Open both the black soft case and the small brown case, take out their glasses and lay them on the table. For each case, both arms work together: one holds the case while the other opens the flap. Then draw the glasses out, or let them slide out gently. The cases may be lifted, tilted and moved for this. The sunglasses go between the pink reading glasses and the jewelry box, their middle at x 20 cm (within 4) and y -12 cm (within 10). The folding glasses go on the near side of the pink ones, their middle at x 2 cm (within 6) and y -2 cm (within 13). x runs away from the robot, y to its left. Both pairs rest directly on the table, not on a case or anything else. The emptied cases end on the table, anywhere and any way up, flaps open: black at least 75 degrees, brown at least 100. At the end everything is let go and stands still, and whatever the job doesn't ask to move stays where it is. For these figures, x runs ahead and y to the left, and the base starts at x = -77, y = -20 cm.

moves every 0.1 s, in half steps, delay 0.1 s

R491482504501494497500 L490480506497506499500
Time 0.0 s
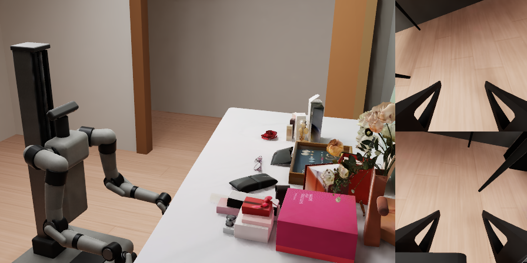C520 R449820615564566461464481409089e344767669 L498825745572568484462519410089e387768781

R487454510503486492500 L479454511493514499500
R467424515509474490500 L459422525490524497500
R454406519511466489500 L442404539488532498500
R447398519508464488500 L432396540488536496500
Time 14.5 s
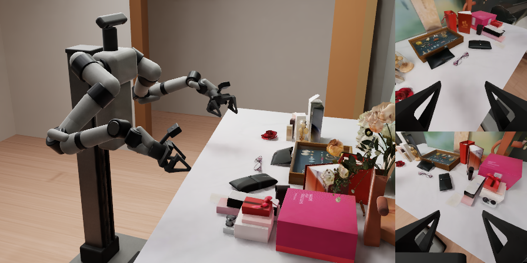C520 R487667608585550519522500402089e371658639 L531667744547550427416499446089e425658802

B519504500
B519504500
B519503500
B519503500
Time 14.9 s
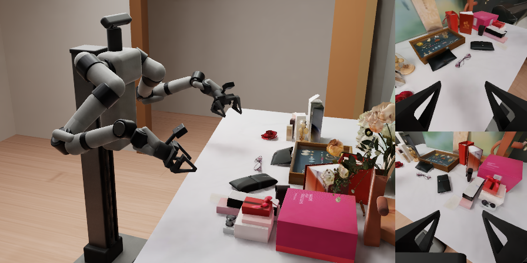C520 R492667606585550519522500402089e376658638 L536667743547550427416499446089e429658801

B519503500
B519503500
B519504500
B519504500
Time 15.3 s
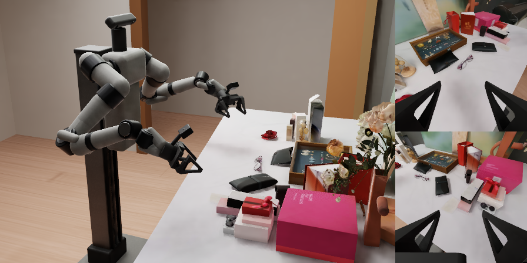C520 R497667605585550519522500402089e380658637 L540667742547550427416499446089e434658799

B519504500
B519503500
B520503500
B520503500
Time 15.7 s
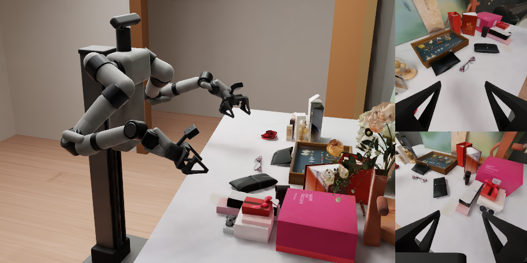C520 R502667604585550519522500402089e385658635 L545667741547550427416499446089e439658798

B520503500
B519503500
B519503500
B519504500
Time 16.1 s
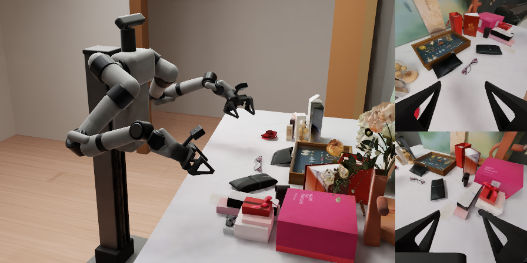C520 R507667603585550519522500402089e390658634 L550667739547550427416499446089e444658797

B519504500
B514503500
B509502500
hold
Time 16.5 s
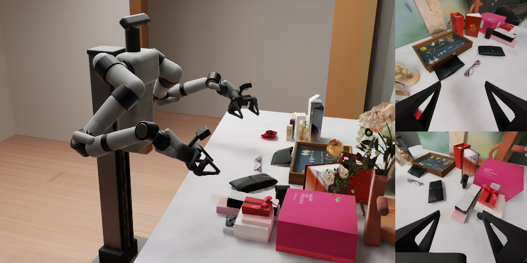C520 R511667602585550519522500402089e394658633 L554667738547550427416499446089e448658796

hold
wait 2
R509506518499496507500
R520512533499494513500
R537522560500488526500
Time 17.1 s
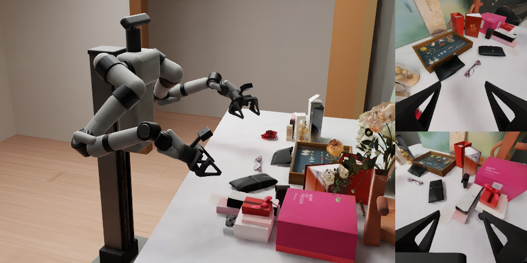C520 R512670604583553521523502403089e396657631 L555667738547550427416499446089e449658796

R553522578498482533500
R559520586497478534500
R561516575494480533500
R559520571495482535500e609438455
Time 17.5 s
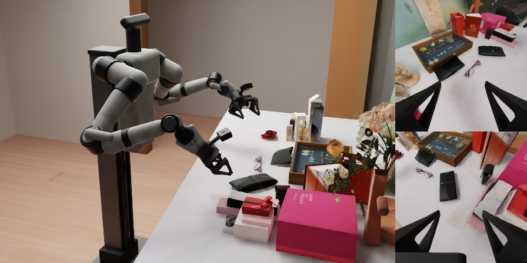C520 R522678622564570532535511407089e409649621 L555667738547550427416499446089e449658796

R562514572496482532500
R563512565496484528500
R562516568497484525500
R551528557499490513500
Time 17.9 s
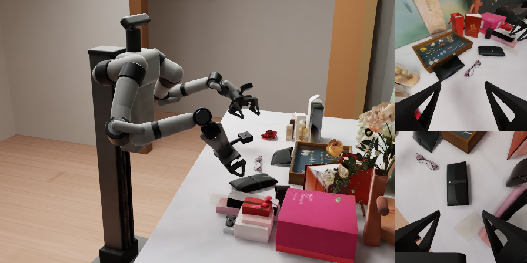C520 R532686636540584537543518411089e430640617 L555667738547550427416499446089e449658796

R544536545
R527540530
R515536522
R510514513
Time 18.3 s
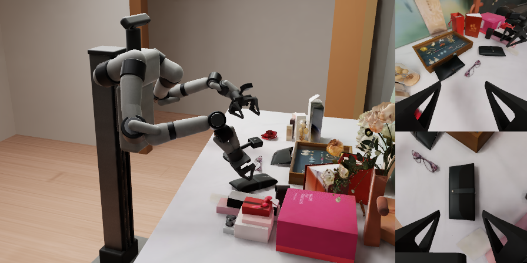C520 R539693644536585538545520413089e441641621 L555667738547550427416499446089e449658796

R505502507
hold
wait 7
R509514505
R515530511
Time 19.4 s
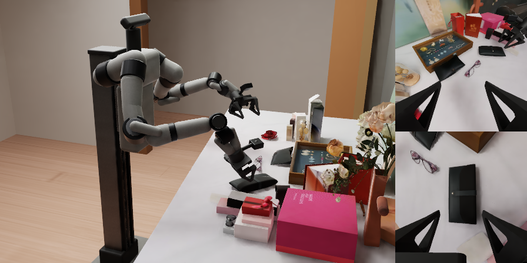C520 R541695646536585538545520413089e442642623 L555667738547550427416499446089e449658796

R518540517
R521538515
R511528517499498498500
R501514519495498498500
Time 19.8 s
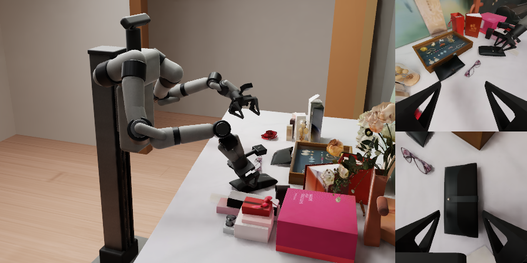C520 R544703648536585538545520413089e445644626 L555667738547550427416499446089e449658796

R501514513486500493500
R505516511480500489500
R501520508480500489500
R501518508481500490500
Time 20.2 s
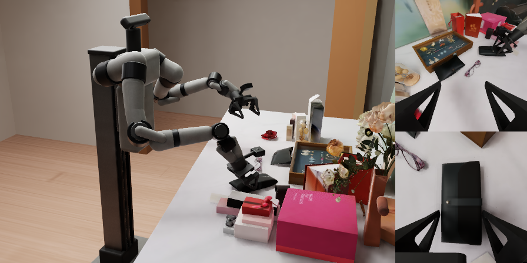C520 R544707650541587528546507411089e444647628 L555667738547550427416499446089e449658796

R503508503489500494494
R502498506498498496494
R502496499499498498489
R500496500500500500489
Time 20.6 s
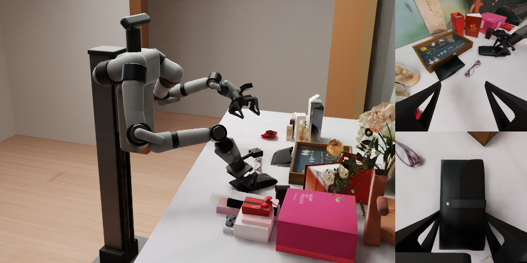C520 R545709651544587522546500411082e443649630 L555667738547550427416499446089e449658796

R500498500500500500489
R499498498500500500489
R499498498501500502489
R500498500501500502494
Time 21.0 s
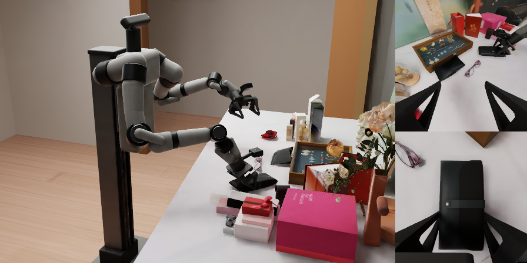C520 R545709651544587522546499411079e443649630 L555667738547550427416499446089e449658796

R500498500500500500494
R498498501500500500494
R497500499500500500504
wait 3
R500484500 L495496487496500502462
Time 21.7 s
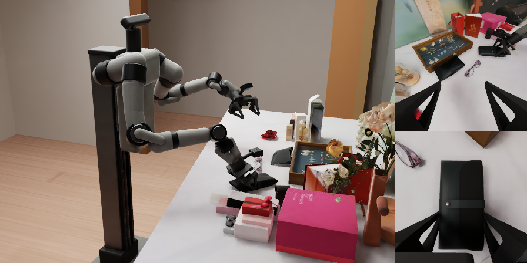C520 R545708651544587522546499411079e443649630 L555667738547550427416499446089e449658796

R500472500 L491496473492502501462
R501454502 L485494448482502503475
R503438503504500498500 L484488433473502502495
R509438511515502474500 L481484426470504501500e496512484
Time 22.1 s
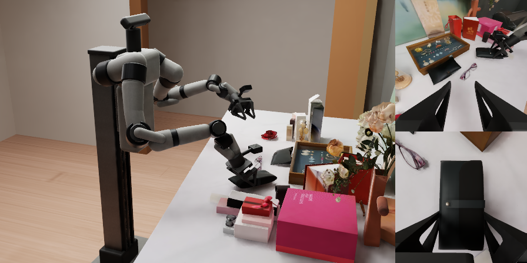C520 R545701651545587522547498411079e440650629 L552668730545543421416491447048e448660793

R512448514524504453500 L482484430472502500500e497508488
R499478518530504451500 L480488430475504502500
R492492523531502455500 L480488428473504502500
R499480518530504451500 L483486431471502503500
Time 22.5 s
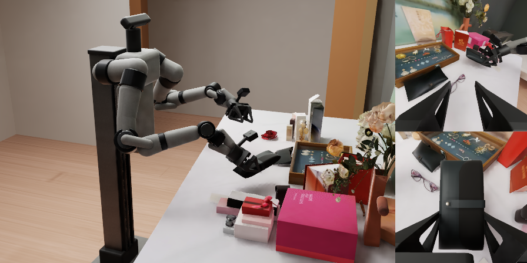C520 R548692654569565532545497411079e431656630 L548667717542530414415481451049e447663790

R506466521530504447500 L482482429470502501500
R507466519530506447500 L485482431472502500500e502510484
R509468518533506448500 L486484432473502502500e506508487
R509472516531504449500 L491488435475502502500
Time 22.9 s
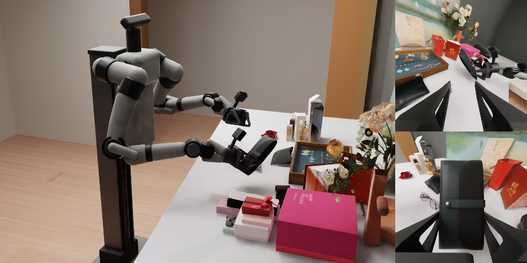C520 R550684657588526539542496409079e420665639 L544665702540512409414470458049e446667785

R509468516531504449500 L496492437475502502500
R508470514525504460500 L510496440485500500500
R507476506518504471500 L518498443
R506484498511502485500 L527496444
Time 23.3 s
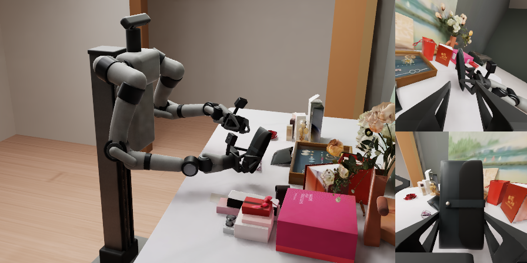C520 R551681660592492539539499408079e419671650 L543666688538501407414463465049e449669780

R505488496506500493500 L531498444e552500479
R502492495 L527498459e544496487
R502490495 L521494472
R502492495 L514496488
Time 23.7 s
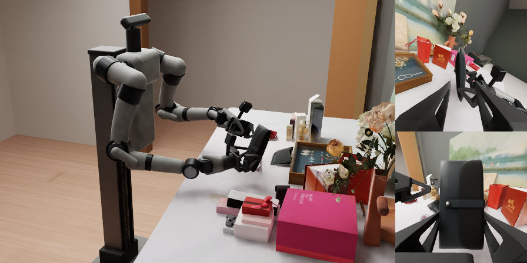C520 R552679661591487539539499408079e420672652 L547666678538500407414463465049e457670775

R502490495 L506496493
R500492496 L504496500
R501494497 L503496501
L503496501
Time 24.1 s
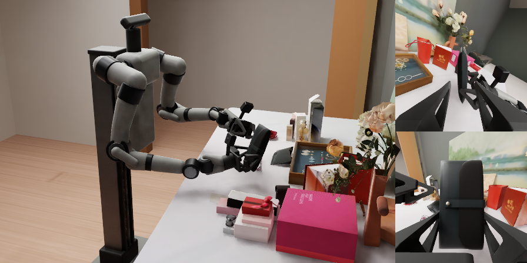C520 R552679660591486538539500408079e421672652 L548666677538500407414463465049e458670774

L503496501
L503496501
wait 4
L503498492
L507498484
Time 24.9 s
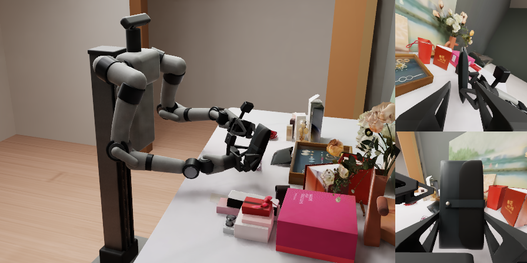C520 R552678660591485538539500408080e421672652 L548666677538500408414464464049e459670774

L513498469
L517500461
L519496456
L520494458
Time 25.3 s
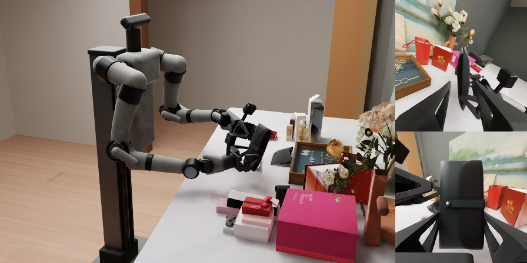C520 R552678660591485538539500408080e421672652 L551667671538501408414464464049e462670770

L517494467
L512494476
L506498487500500500495
L500500494500500500495
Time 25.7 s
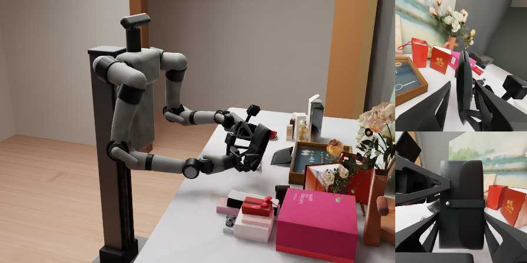C520 R552678660591485538539500408080e421672652 L553666665538500408414464464048e466670765

L500500500501500502491
L499502498501500502491
L497500499500500500491
L497500499498500501491
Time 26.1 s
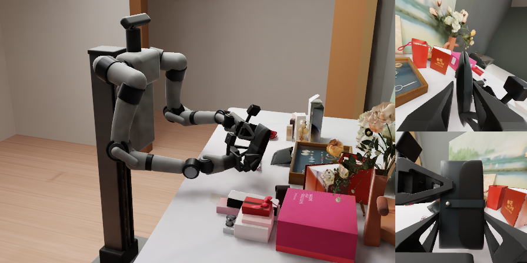C520 R552678660591485538539500408080e421672652 L554666665539500408414464464035e467670765

L497502499501500502491
L500500500501500502491
L500500500500500500491
L500502500500500500491
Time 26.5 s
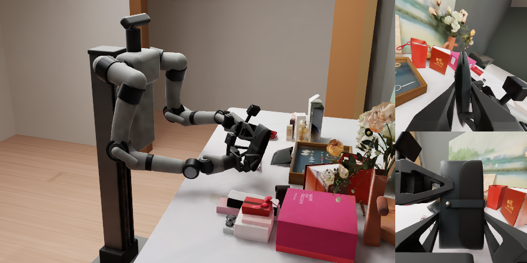C520 R552679660591486538538500408080e421672652 L553666664538500408414464464026e467670765

L501500502500500500491
L501500502500500500495
L500500500500500500495
L500500500500500500495
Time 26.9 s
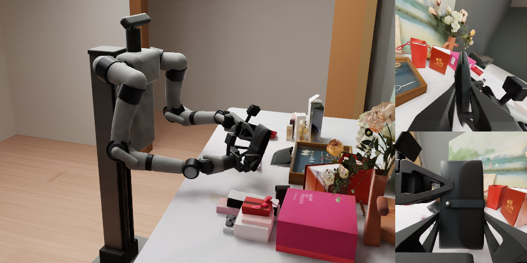C520 R552679660591486538538500408080e421672652 L553666664538500408414464464024e467670765

L500500500500500500505
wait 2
R498500501500500500514
R497498499500500500511
R492498497496500510508
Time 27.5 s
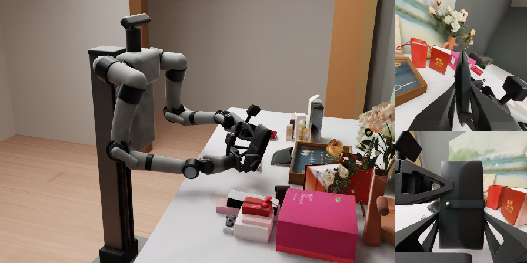C520 R552679660591486538539500408085e420671652 L553666664539501408414464464024e467670765

R487500494492500523500 L500494500
R476496488483502539500 L500494500
R468498485476502553500
R465492482474502554460
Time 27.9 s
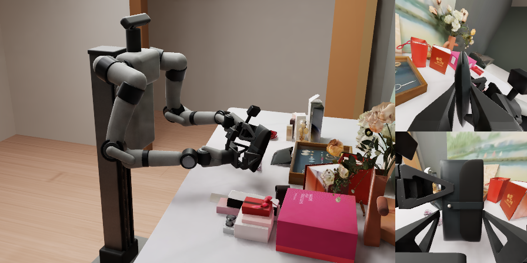C520 R549678660592507539539502408089e417669646 L553666664539501408414464464024e467670765

R471488477475502551460
R488486486485498528461
R506484483492500507481
R507498486
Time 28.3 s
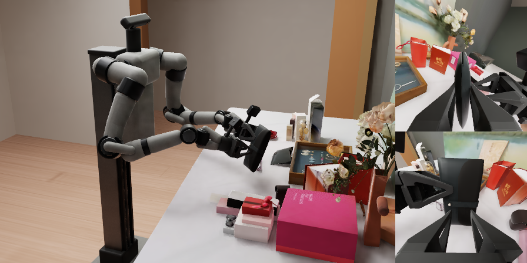C520 R545674656586535536539500408037e417663635 L553666664538501408414464464024e467670765

R506504487
R503500490
R500500496e501492491
hold
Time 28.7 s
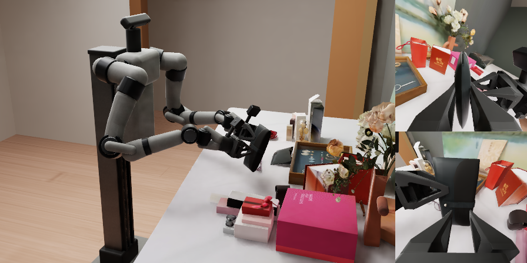C520 R546674655586536536539500408035e418662634 L553666664538500408414464464024e467670765

R500504494
R498504494
R499504496
hold
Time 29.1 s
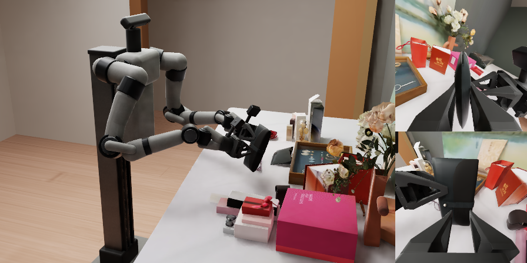C520 R546674654586536536539500408035e418661633 L553666664538500408414464464024e467670765

hold
R503502501
R508504503
R511502506
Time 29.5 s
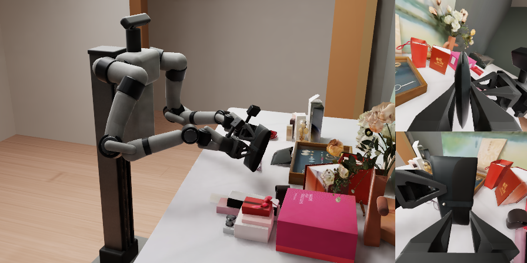C520 R546675654586537535538500408035e418661633 L553666664539500408414464464024e467670765

R513500506
R516496507
R514498503
R516498502
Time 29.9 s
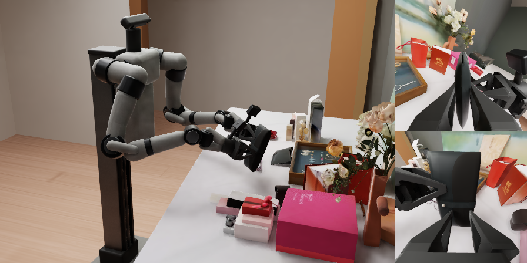C520 R548676656585538536539502408035e420661634 L554666664539500408414464464024e467670765

R516498502
R500500500500500500500 L497500497
R500500500 L494500496
L494500496
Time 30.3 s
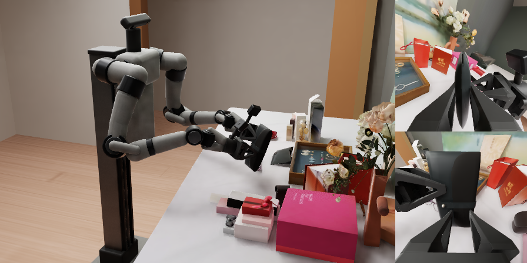C520 R549677656585537537539502408035e421661634 L555666665540501408415464462024e467670765

R503498501 L494498496
R505496496 L494498496
R506494493 L496498495
R508496488 L496498495
R512496482 L495498498
R514492477 L494496496
R513490480 L497494497
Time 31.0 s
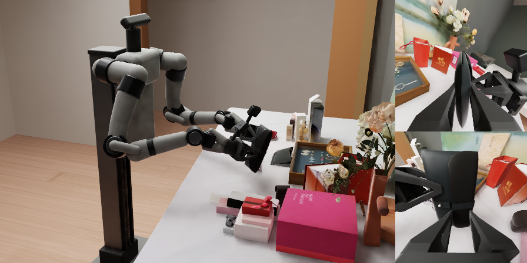C520 R550677654585538536538502408035e422661634 L554667665540501408414464462024e467670765

R511488478 L497494499
R508484471 L498496501
R507486463
R507486454 L503500503
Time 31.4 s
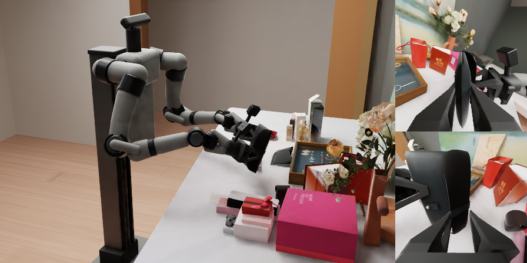C520 R552676648585538536538502408035e423660632 L553666664538500408414464464024e467670765

R515494457 L506502504
R523496461 L506502504
R534498473 L506502504
R542498481 L503502503
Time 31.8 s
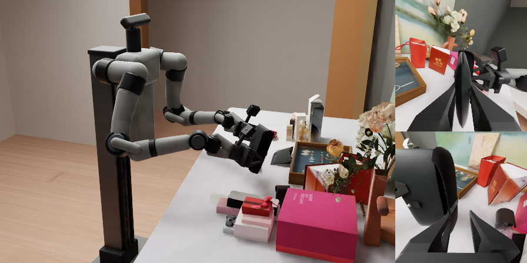C520 R555677640585539536538503408035e426658630 L553666664538500407414464465024e467670765

R546500496 L503502503
R547506505 L503500503
R542508520
R539506527
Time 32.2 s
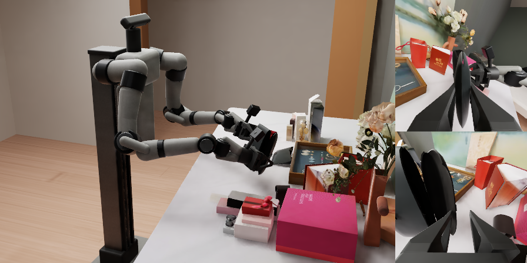C520 R563679638585538536538504407035e434657631 L553666664538500408414464464024e467670765

R528502527
R520500522
R510498509
R505498502
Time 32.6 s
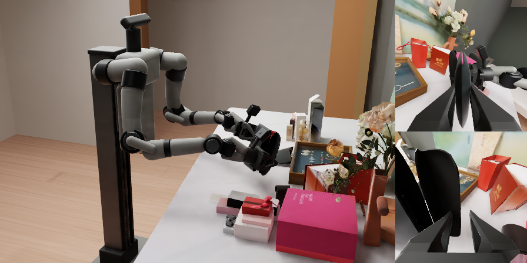C520 R567681643585537537539504408035e438657634 L554666664539500408414464464024e467670765

R504496499
R504496499
R504496499
R503496501
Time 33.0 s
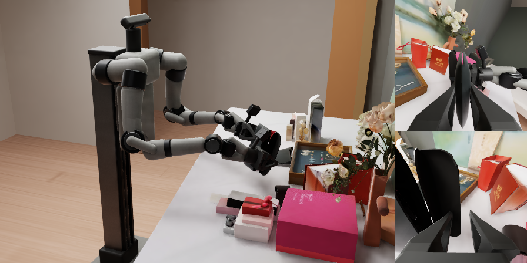C520 R567681643585537537539503408035e438657634 L554666664539500408414464464024e467670765

hold
hold
hold
hold
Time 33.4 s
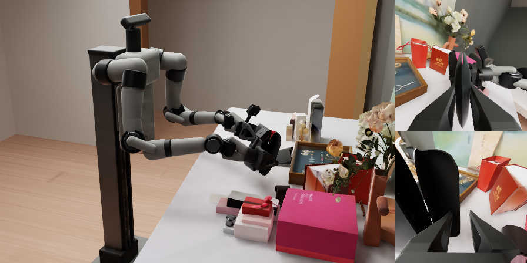C520 R568680643585537536538502408035e438657634 L554666664539500408414464464024e467670765

R490490491
R479482480
R461474466501500502525
R448472452503502503525
R458488454503512512514 L498504501510498492500
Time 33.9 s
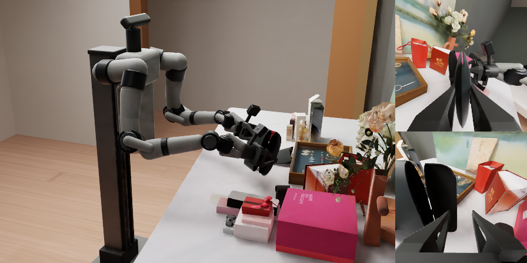C520 R564675639586536535538499407052e435656632 L554666664539500408414464464024e467670765

R472502462502524521500 L499510503521496483500
R484504466502530521500 L496516506538492465500
R490502465503530518500 L497516508548488454500
R493504466504530520500 L497514510553488450500
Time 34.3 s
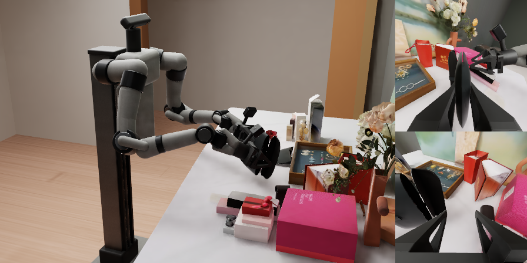C520 R558676629586548519521501402059e432656630 L553670665544512411412486455024e468669768

R494500468503528518500 L500516511553488450500
R496492469502528516500 L501518513555488450500
R495496467503530518500 L498518512555488450500
R494500470503528518500 L500512511552488448500
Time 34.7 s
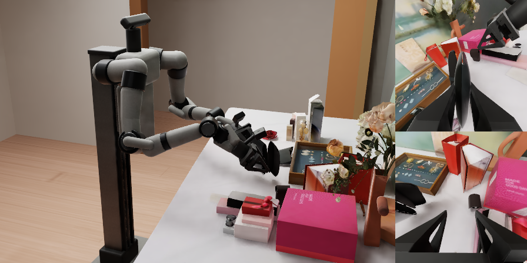C520 R557677621580560499499500400059e438657634 L551676667558527423420535452024e473664774

R496502469503528518500 L505510511552488448500
R499512472505526517500 L505516513555488450500
R506516478503524514500 L506514515555486450500
R513526484501512508500 L508514510552488448500e517496472
